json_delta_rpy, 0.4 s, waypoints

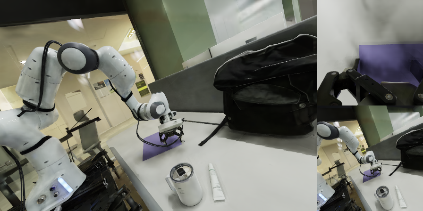R 544 -50 3, -6 4 -100, -87 48 7, 88. Camera 191 -698 419, 47 86 -19, 77 -51 -38

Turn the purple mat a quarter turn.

{"arm": {"position": {"x": -37.9, "y": 13.2, "z": -0.8}, "rotation": {"roll": -0.9, "pitch": 0.3, "yaw": -3.7}}}
